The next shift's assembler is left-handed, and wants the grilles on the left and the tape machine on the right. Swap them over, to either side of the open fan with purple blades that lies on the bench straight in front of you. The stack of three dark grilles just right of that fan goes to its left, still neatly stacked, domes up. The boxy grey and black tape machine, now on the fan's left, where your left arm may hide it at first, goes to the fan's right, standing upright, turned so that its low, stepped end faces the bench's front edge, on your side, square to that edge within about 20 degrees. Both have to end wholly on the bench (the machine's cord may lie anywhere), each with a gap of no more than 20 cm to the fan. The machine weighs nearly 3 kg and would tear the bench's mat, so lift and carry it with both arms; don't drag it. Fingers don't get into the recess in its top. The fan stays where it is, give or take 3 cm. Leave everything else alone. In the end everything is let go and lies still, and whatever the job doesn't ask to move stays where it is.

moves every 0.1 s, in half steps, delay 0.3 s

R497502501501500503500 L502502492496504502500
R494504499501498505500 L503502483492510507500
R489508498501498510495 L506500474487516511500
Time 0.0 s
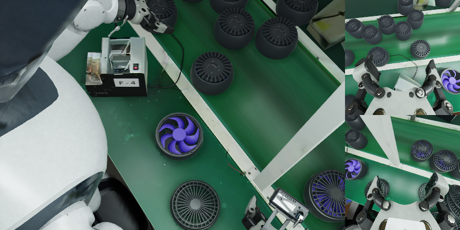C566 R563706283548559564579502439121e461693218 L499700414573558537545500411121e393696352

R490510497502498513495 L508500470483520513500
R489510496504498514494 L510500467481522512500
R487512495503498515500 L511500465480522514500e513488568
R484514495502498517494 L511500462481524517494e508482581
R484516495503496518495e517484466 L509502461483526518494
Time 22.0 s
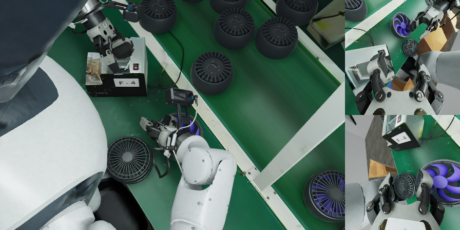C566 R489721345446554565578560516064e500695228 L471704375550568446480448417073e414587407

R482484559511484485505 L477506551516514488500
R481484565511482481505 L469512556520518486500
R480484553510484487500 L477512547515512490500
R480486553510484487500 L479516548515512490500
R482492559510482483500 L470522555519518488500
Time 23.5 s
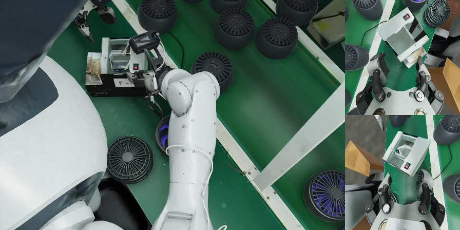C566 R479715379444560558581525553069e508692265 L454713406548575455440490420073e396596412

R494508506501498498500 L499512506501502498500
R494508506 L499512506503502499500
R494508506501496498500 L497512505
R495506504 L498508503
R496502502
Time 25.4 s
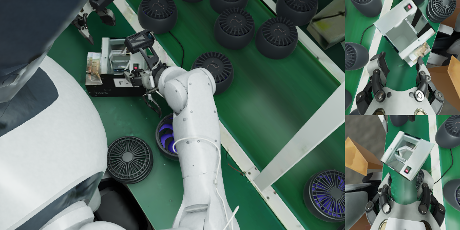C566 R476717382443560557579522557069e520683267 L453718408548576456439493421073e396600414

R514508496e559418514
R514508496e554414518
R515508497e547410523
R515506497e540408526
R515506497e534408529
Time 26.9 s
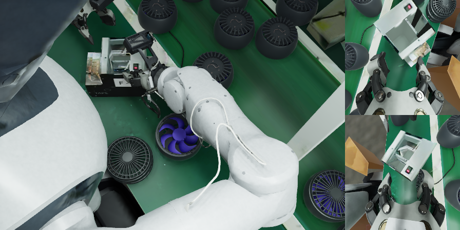C566 R475718382443560556579522557069e538638284 L453718408548576456439493421073e396600414

R518502501e462434545
R517500503
R514500504
R511498504
R508498502
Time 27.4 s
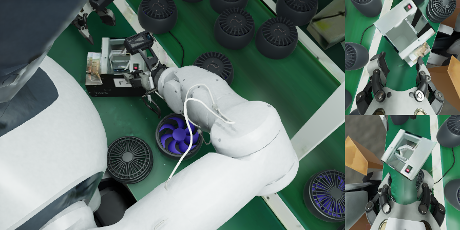C566 R476718381443560556579522557069e532625293 L453718408548576456439493421073e396600414

R504498500
hold
hold
hold
hold
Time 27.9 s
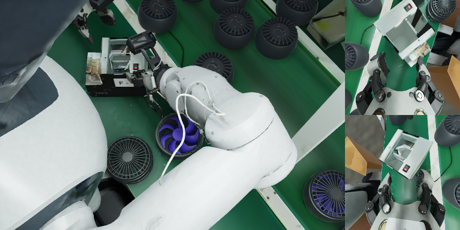C566 R477718382444560557580521556069e531623295 L453718408548576456439493421073e396600414

hold
R499520502500496500500 L501520494501498498500
R499542502500494500500 L504540486501494498500
R501554503 L497550485499494502500
R497550501500496500500 L497546489
R498530499 L499530497
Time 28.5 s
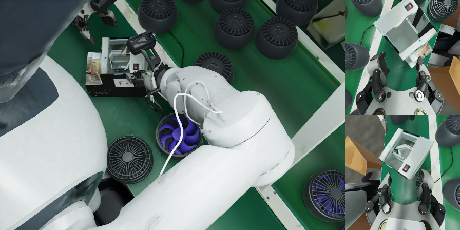C566 R477720382443560556579521558069e530624296 L453721408549576457439494421073e397601414

R496524502 L503522495
R492524507 L508522493
R491518504 L503516495
R494512503 L503510495
R497510505 L505508496
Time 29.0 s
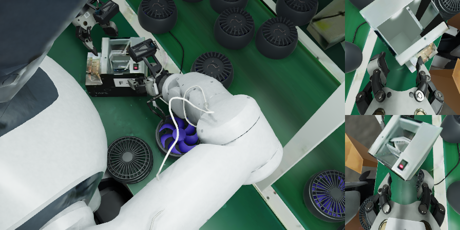C566 R477728382442560555578521559069e528631298 L453729406550576457441494420073e398608417

R495508504 L505506496
R494506503 L505504496
R495504504 L506502497
R495502504 L505502496
R494502503 L502502497
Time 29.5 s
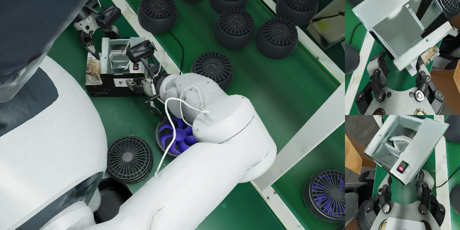C566 R476731384442560555578521559069e527634299 L455732404550575457441493420073e400610417

R492500502 L502500497500500500500
R491498504e506510494 L502500497
R488496505e506512494 L503498495498500499500
R485494505501500505500 L505496496498500499495
R483492506503500506500 L507496495498500499495
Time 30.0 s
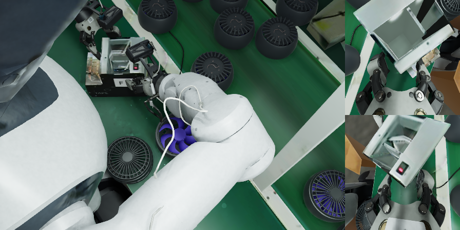C566 R475732384442561554578521559070e527634300 L456732404550575457441493419073e401610417

R480490507503500506495 L508494493499500497494
R477488507503500506495 L511492493498500496504
R477488507504500505495 L510494492
R477488507502500504505 L510494492
R478488506 L511494493
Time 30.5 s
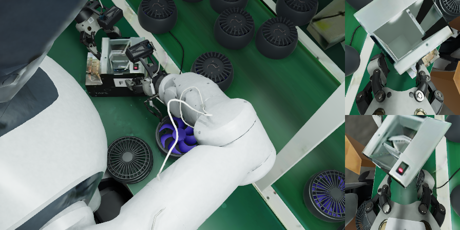C566 R475732384442561555578521559071e527636299 L456731403550575457441493419072e401610417

R477488507501498505500 L511494493
R477488507503498506500 L508494493
R479488508504498505500 L508494493
R479488508 L511494493
R477488507 L511494493
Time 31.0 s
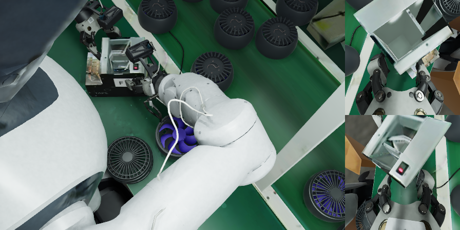C566 R475732384442561555578521559071e528635299 L456731403550575457441493419072e401610417

R477488507 L508494493
R477488507 L508494493
R477488507 L511492493
R477488507 L511492493
R477488507 L508494493
R475482511503498506490 L515490490498500496490
R471478513505498507490 L521486487497500494490
R469474517507498508490 L525484485495500493490
R467470518508500510490 L532480481495500493490
R466466519508500510490 L532476481496500491490
R466462519508498510490 L532474481496500491490
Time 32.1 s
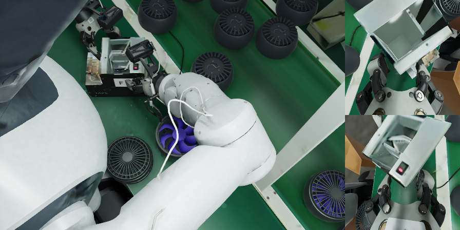C566 R475732384442560554578521559070e528636299 L456731403550575457441493419072e401610417

R463458520507498511490 L533470480494500490490
R463456520507498511490 L534466481493500489490
R463452520507498511490 L534462481493500489490
R463450520507498511490 L535460479493500489490
R464446518507498511490 L536456477493500489490
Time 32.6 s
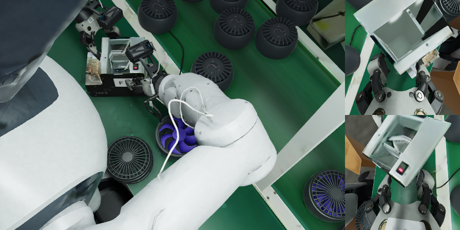C566 R475732384442560555578521559070e528635298 L456731403550575457441493419072e400609417

R463442516507498511490 L538454474493500489490
R468436511508498510490 L540448470493500489490
R470432508508500510490 L542442467493502489490
R477424500508500510490 L547436460493502489490
R480420495508500510490 L548432454494502490490
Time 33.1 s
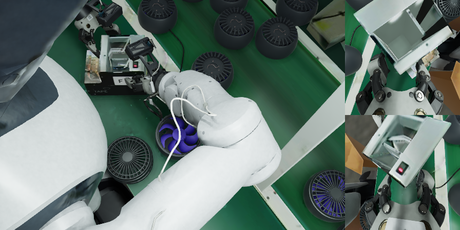C566 R475728383442560555578521559070e529632297 L456727403550575457441493419072e399606416

R485418489508500510490e525462466 L552428447494502490490
R490416485510500511490e525460461 L554428443493502489490
R495418476510500511490 L558430437493502489490
R497420473509500508490 L558432432492504490490
R501428466509500508490 L561438424492504490490
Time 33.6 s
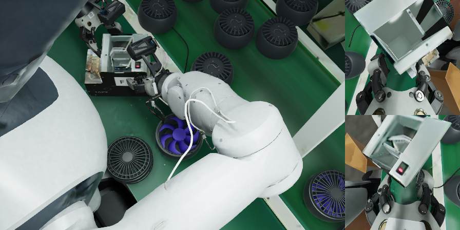C566 R479718377443561555579521558070e534623291 L460718397549575456440493420071e399598413

R506434462511500509490 L563442421494504490490
R508442458510502511490 L563450416494504490490
R509448457508502510490 L561454415493506489490
R495456481508500510490 L548462438492504490490
R498462480509498508490 L546470437493504492490
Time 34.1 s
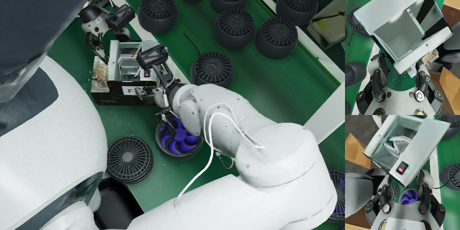C566 R486709364445561557580521556070e539613278 L467709384548575456439493421071e402591410

R504466465509498508490 L554474423494504490490
R496466479508498510490 L546474434492504490490
R494466478508498510490 L543474435493504492490
R504466465509498508490 L553472425493504492490
R496466479508498510490 L543472435493504492490
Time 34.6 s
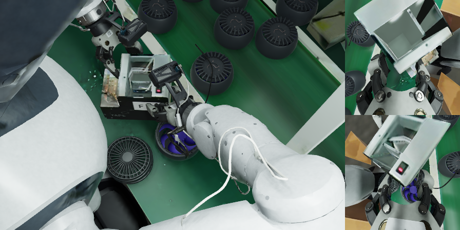C566 R493707352445561558581521555070e542609266 L475707373548575455438493422070e409589409

R496468479508498510490 L545474436493504492490
R506468466508498510490 L553474425494504490490
R496468479508498510490 L544474437493504492490
R496468479508498510490 L542472436493504492490
R506468466509496508490 L553472425494502490490
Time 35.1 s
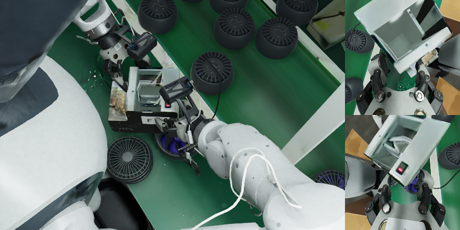C566 R500707342445561558581521555070e544608257 L481707362548575455438493422070e416590409

R514468457509496508490 L560472413494500490490
R512470456508496510490 L559472411494502490490
R497470482508496510490 L544472437493504489490
R500468484508496510490 L547470439493502489490
R510468471508494510490 L558468428495500488490
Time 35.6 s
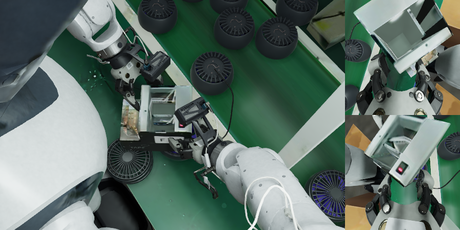C566 R508707329444561557580521556069e544607246 L489707349549575456439493421069e427592407

R500470484508498510490 L550470439495502488490
R502472485508498510490 L551470440495500488490
R511470474510494511490 L561468427494498487490
R502472485508496510490 L552466438494500487490
R503474488508496510490 L554468439495500485490
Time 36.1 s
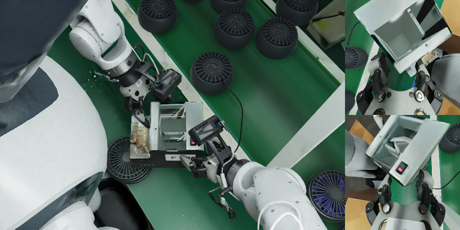C566 R514707319442561555578521558069e543607237 L495707339550576457441493419069e437595404

R510474476508492510490 L564466426495498485490
R501474487508496510490 L556466440494500487490
R501478491508496510490e499496502 L557468443495500485490
R508482482510492511490e501498505 L566472430493496484490
R515492474507492508490 L571478421493494484490
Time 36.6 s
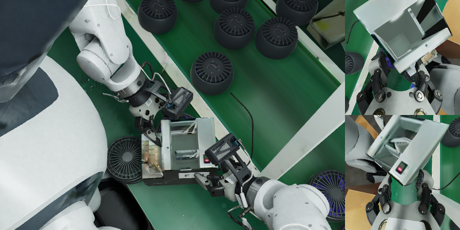C566 R522707309440560552575522562068e542608230 L501708328552576460445493417068e447600400

R512500479506492510490 L569482425493494484490
R507506483507492511490 L567486428491494483490
R507512488508494510490e513516533 L567490433491494483490
R504514493507494511490e516512549 L564492438491494483490
R501518494506492510490 L564492438492494482490
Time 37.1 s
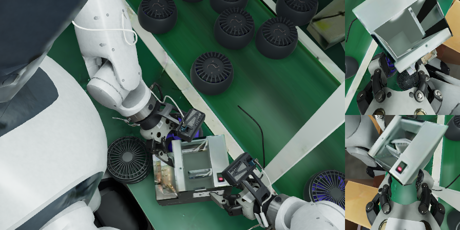C566 R530711299436560548570521568067e542611230 L508713316554576464451494413068e457608393

R498520496506492510490 L562490441494496483490
R496518500506494510490e512526539 L560488445491496483490
R495512504507494508504e510520545 L562482450492496482490
R494508503506492510500 L562478450492494482490
R492504502506492510500 L560472449491494483490
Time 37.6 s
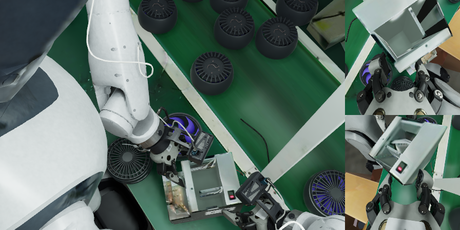C566 R537719291433560544566521572066e545617237 L514722307557576469457494410067e465620385

R491500504506494510500 L560466452491496483490
R492494507508494510500 L563460456492496482490
R493492508508494510500 L562456457493494480490
R492490507507494508500e503512523 L562456457492494482490
R492490507507494508500e501512522 L564454458492494482490
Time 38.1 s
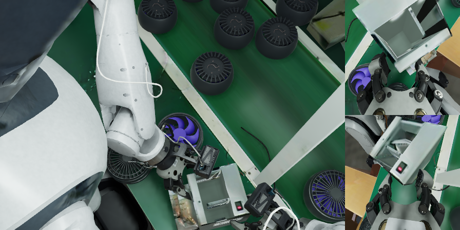C566 R541724286430560540562522576066e547621243 L517727301558576471462494408067e469627380

R490490508506494510490 L563454460492494482490
R489490507507494511504 L560454461494494483490
R486492508507494511500 L560454465494494483490
R485492510506496510500 L560456465492496482490
R484496512506496510500 L558460469493496480490
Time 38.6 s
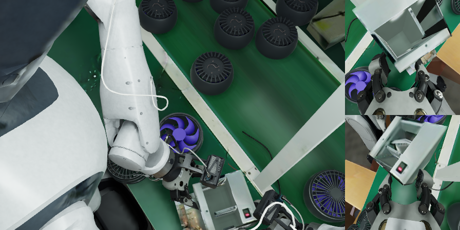C566 R546725282429560535557521579066e547624246 L521728295560576475468494405067e471632374

R483496513507496511490 L557460471493496480490
R479498516506498510504 L554462476494498483504e507496481
R478500517506498510500 L550466478494498483500e507494483
R475500520507498511500 L545468482496500484500
R470500520507498511500e500516493 L541472485496500486500
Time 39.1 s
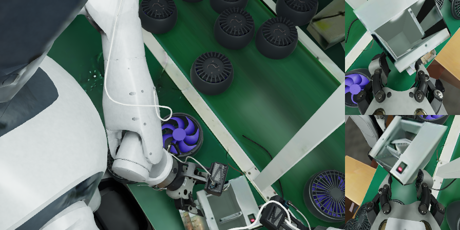C566 R549727279427561533554521581066e548628247 L523729292561576477472494404067e472635371

R467498520506498510506e501512491 L536476486496500486506
R467498520506500510500 L531480486495502488500
R467500518506500510500 L530482485497502489500
R468502516506500510500 L527484486497502489500
R467502513506500510507 L522486485496502491507
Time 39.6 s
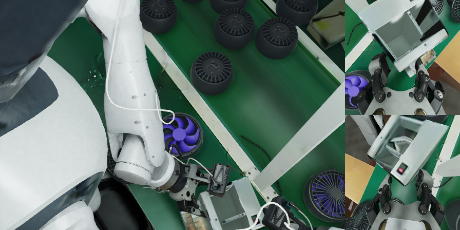C566 R551728279428561532553520582067e548630247 L525729291563574478473494404067e473635369

R500500500500500500500 L500500500500500500500
R500500500500500500500 L500500500
R490492508 L509488496
R490492506 L507488495
R490494506 L507490495
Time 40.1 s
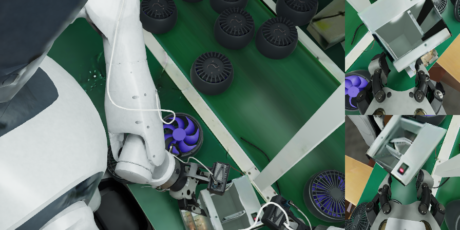C566 R551729280428561533554519582068e548631247 L525730292563575479474495404068e473635369

R494494503 L505490496
R496494502 L501488498
R502492501502500504514 L496486500499500497514
R508490498 L492486502
R506496497500500500496 L492492502500500500496
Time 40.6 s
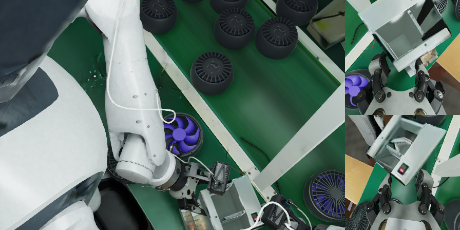C566 R551728280428562533554519582067e548630247 L525730293562575479474495404067e473635369

R502502497498500499491 L498496503500500500491
R499502497500500500494 L499500502500500500495
hold
hold
hold
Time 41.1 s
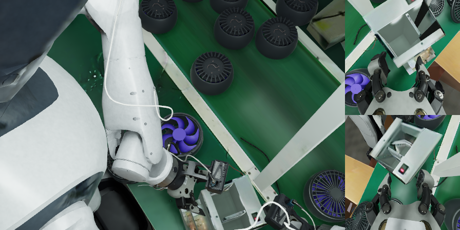C566 R552727280427560534554520582070e548631247 L524727292563574478473494404070e472634370

R501480498 L495486504
R504458498500502500500 L489472507498500499500
R497438501497508501500 L484466512493498500500
R485430503495514501500 L477468519489496503500
R483436506497514501500 L482472519492494502500e491472527
R469446510496520502500 L477480524486492504500e486476531
R452452511493526505500 L468488530482492503500
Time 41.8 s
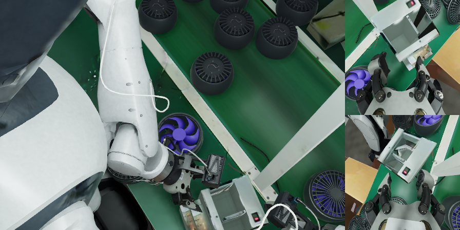C566 R551718280428560535557522579070e547622244 L521722295563574477474491404070e471632375

R456462509497520505500e480436495 L473498531486492504500
R452472514495522504500e482436519 L469504528485492505500
R440480511485526505500 L463506532478490506500e469500545
R452484507493516505500 L473508526485492505500e481494528
R453488509494516506500e486460529 L472510528488492505500
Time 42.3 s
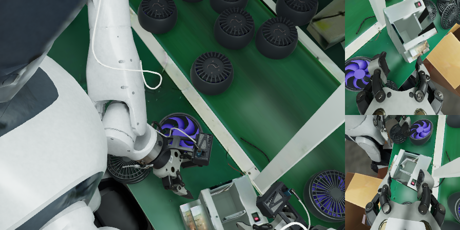C566 R542707283435560546571527565070e542606236 L515718301563572471481478404070e465629386

R443492518490526508500e483454545 L466510531479490504500
R450496506489516507500 L470514527486492504500
R453498509490516508500 L469512526488492505500
R443500522489524510500 L458510529481490505500
R449500512490516508500 L468512527486492504500
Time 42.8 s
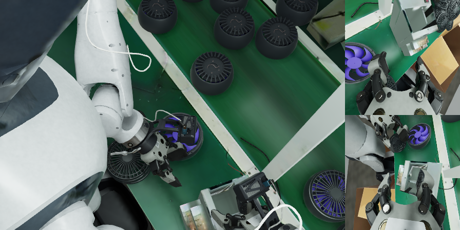C566 R529704287441560554581536547070e538595241 L508720308563569465490462408070e458631395

R450502515491516511500 L462512526486492504500
R445508526489524515500e497494545 L451510529482488503500
R451506516490514513500e498498538 L459514527488490505500
R450512515489512515500 L458512524485490505495
R446518529490522517500 L448508530479488504495
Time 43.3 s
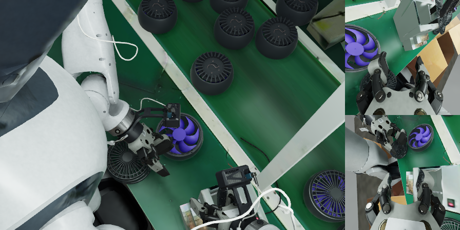C566 R518705293448560561584546527070e536591247 L499722314564565460498449414070e449634403

R450512517492512514500 L455512525488490505500
R452516518491512516500 L455512525488490505500
R449524533489522519500 L446508529479488504500
R454518519491512516500 L459512527488490505500
R455520518491512516500 L460510525488490505500
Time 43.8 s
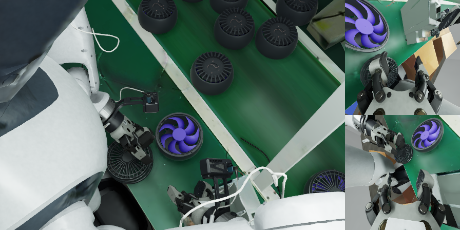C566 R508708298450559564581558510070e537593255 L488724321566561457508437423066e437636410

R452528530487522518500 L449506528479488504500
R457520519492510514500 L463512524488490505500
R457522519492510514500 L465512524490490506500
R455534529485522517500 L455510529482488503500
R458522517489512515500 L465514524488492505500
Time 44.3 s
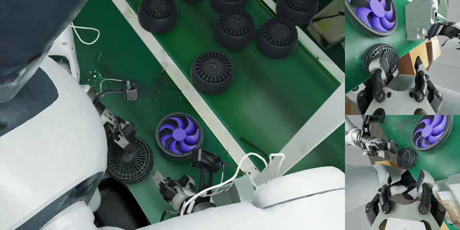C566 R498714305454558567572569491070e540600262 L477725328569556454517426435066e425637415

R460526516492510514500 L468516523488492505500
R463538527488520516500 L464512525482488503500
R464530518490514513500 L467518525490490506500
R470528512494508510500 L477518516494494503500
R478532515494510510500 L480516511490496501500
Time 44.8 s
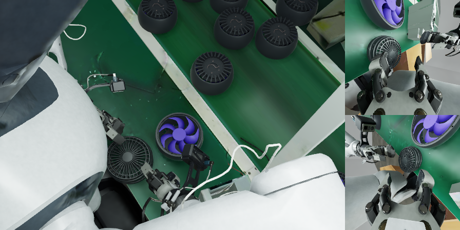C566 R490721311458559569561575473070e542609268 L469727333572551453524418448066e416638417

R478532515493510508500 L479518513492496502500
R480526511494508506500 L484514512495498501500
R486514508497504505500 L490510506
R493514505 L494510503499498502500
R495514504499500502500 L495510501
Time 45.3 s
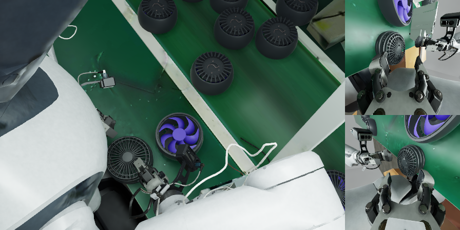C566 R485729315460560569551577462070e543619272 L463731337573549453529415456066e410639418

R496514502 L496510502
R496512502499502502500 L497508501
R495512504 L497508501498500499500
R495512504 L498508499
R498512503499502502500 L499508502
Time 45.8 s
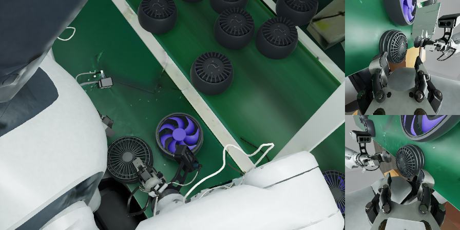C566 R484733316461561569549577460070e543623274 L461733338573549453530415458066e409641417

R497506501
R496502502
R496500502
hold
hold
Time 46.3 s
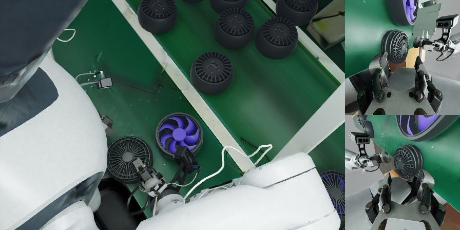C566 R484735316461561569548577458070e543626274 L461735339574549453530414458066e410642417

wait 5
R496518502 L503518495497500501500
R493538508 L508536491
R493544505 L506542494
R495542501 L505538496
R496534502 L505534496
R494528506 L506530494
